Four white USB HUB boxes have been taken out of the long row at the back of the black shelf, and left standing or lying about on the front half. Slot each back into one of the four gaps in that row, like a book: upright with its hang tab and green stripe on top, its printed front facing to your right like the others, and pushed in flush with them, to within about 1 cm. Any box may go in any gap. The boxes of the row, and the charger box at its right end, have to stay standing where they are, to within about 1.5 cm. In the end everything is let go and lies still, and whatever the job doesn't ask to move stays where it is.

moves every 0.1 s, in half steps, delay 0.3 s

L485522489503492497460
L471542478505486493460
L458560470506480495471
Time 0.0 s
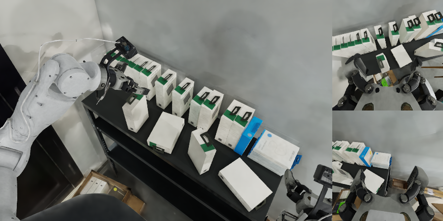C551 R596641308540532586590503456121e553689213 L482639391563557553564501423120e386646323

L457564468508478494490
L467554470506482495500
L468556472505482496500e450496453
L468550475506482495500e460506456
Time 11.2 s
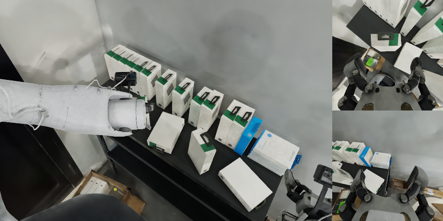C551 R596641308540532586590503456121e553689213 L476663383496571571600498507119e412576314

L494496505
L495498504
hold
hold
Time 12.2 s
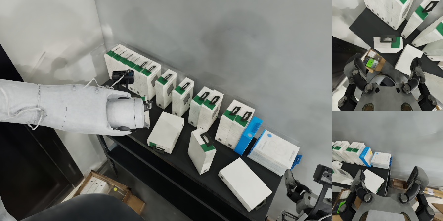C551 R596641308540532586590503456121e553689213 L475662385495569572600498509119e412576314

L498544525498502501500e550492494
L494530524
L494526521
L497526515
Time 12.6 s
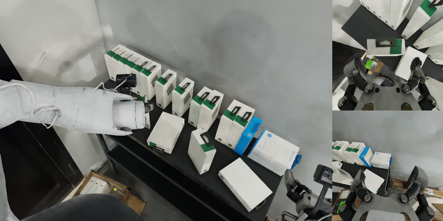C551 R596641308540532586590503456121e553689213 L475671390497569572600497507119e416579316

L499522511e533498496
L499518508e535494491
L498512510
L498512510
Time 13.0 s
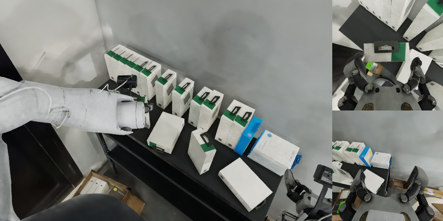C551 R596641308540532586590503456121e553689213 L475677395497569572600498506119e421580317

L499516508
L501514507
L503510503e514500498
L502506499e515498495
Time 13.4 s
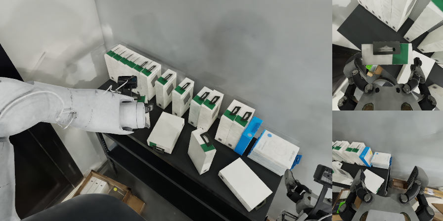C551 R596641308540532586590503456121e553689213 L474679397497569573600498506119e426579317

L502504499
hold
hold
hold
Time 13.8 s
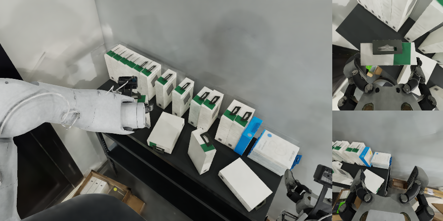C551 R596641308540532586590503456121e553689213 L474680398497569572600498506120e427580317

L502502499497500500465
L502502499499500498465
L500500500500500500474
L500502497500500500477
L499502498498500501477
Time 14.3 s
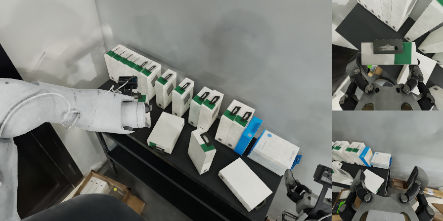C551 R596641308540532586590503456121e553689213 L474680398497569572600498506110e428580317

L499502498498500501477
L499492498500508500490
L500482500500518500490
L500480500500528500490
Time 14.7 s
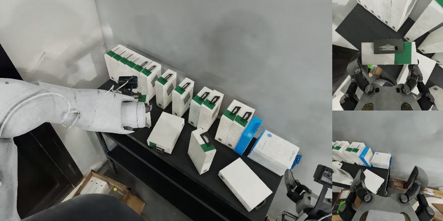C551 R596641308540532586590503456121e553689213 L474680398497569572600498506108e427579316

L500482506502536499490
L495488504502538499490
L494490505502536499490
L497490505502536499490
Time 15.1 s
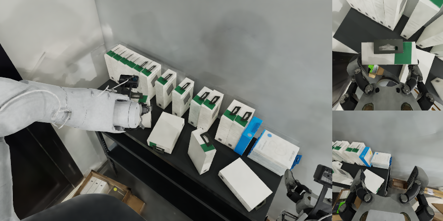C551 R596641308540532586590503456121e553689213 L476679396509570571599499489108e423577315

L497488505503536500490
L495488504503536500490e457504499
L497490505502538499490e456508504
L496490508500536497490
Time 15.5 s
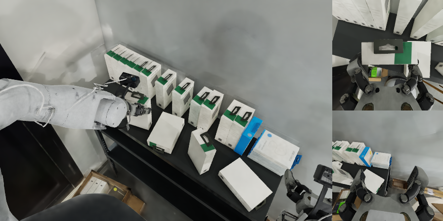C551 R596641308540532586590503456121e553689213 L476678396526570566594498465108e417576314

L495488510502536499490
L495490510503536500490
L495494510503536500490
L495498510502538499490
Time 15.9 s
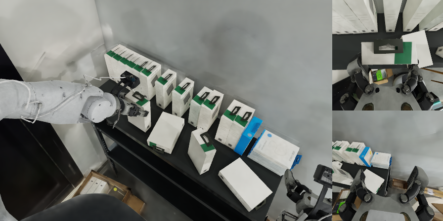C551 R596641308540532586590503456121e553689213 L476678394546570554578498437108e410577314

L495498510502538499490e476530518
L496496511502536499490e477532519
L501494507502536499490
L502496509503536497490
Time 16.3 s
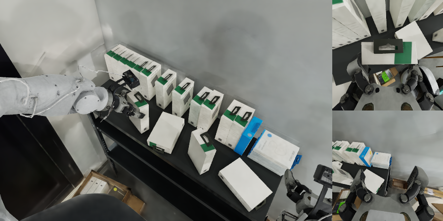C551 R596641308540532586590503456121e553689213 L475678393559570539557498418108e407580317

L502496509503536497490
L501502510502522499490
L501506510502508499490
L504508505e488518508
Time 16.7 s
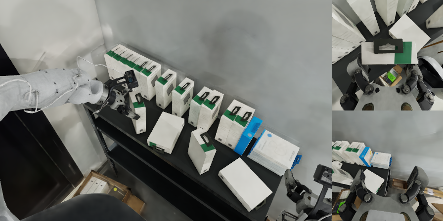C551 R596641308540532586590503456121e553689213 L475679392567570524535498406108e404586320

L503504503e485514505
L503502503
hold
hold
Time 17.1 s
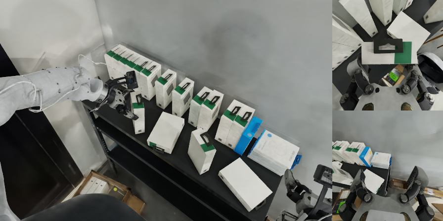C551 R596641308540532586590503456121e553689213 L474680393569570517525498403108e404590323

hold
hold
L498502501500500500514
L496500501500500500513
L475478495500500500511
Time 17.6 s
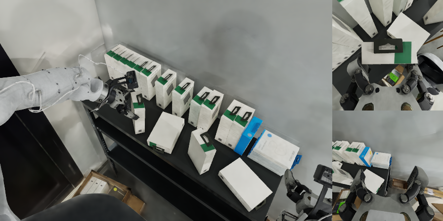C551 R596641308540532586590503456121e553689213 L475680393570569517525498403108e403591323

L455454491
L458442488504490499500
L469444482506482498500e436468452
L489458478505474496500e444470453
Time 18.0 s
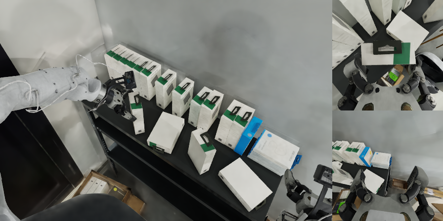C551 R596641308540532586590503456121e553689213 L473680392570570516525497403119e402591323

L504470480503466495500
L512480480505464496500
L510484481504464499500
L510486481504464499500
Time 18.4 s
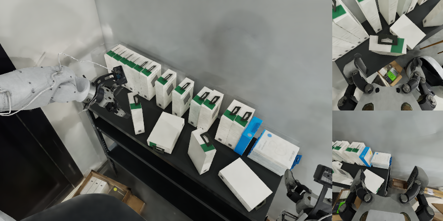C551 R596641308540532586590503456121e553689213 L467670389567569529540499408120e391584314

L510488481506466498500e490486479
L513488481505466496500e491492487
L517486483505464496500
L518486484506466498500
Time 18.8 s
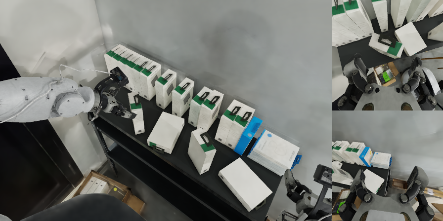C551 R596641308540532586590503456121e553689213 L469668387557567548564502423120e390578308

L517488483506466498500
L517492483505466496500
L519492482505466496500
L518492484506466498500
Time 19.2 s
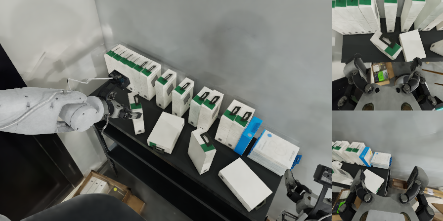C551 R596641308540532586590503456121e553689213 L470667385544564562580502441120e390577306

L520492483504466499500
L520492483504466499500
L521490485506466498500
L520492486506466498500
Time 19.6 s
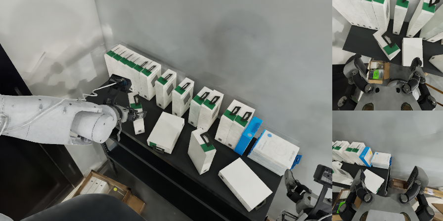C551 R596641308540532586590503456121e553689213 L472665384527562574594502465120e394577310

L521492487506466498500e583482505
L521492487506468498500e600462485
L518484493507472499500
L513488494504480499500
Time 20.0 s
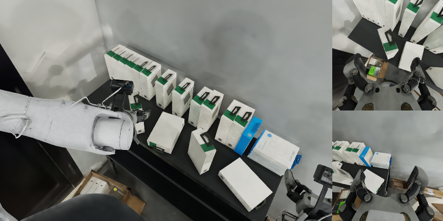C551 R596641308540532586590503456121e553689213 L474665380504560580600501495120e404580316

L515488495506482498500e574470463
L513490494506480498500e583468456
L512482498507480502500
L510484499506484500500
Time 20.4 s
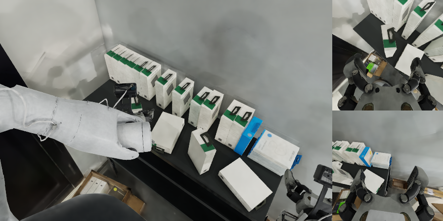C551 R596641308540532586590503456121e553689213 L476664378489559580599499514120e420575313

L507490502504492499500
L505494503e517492486
L503496503e511494488
L501492504
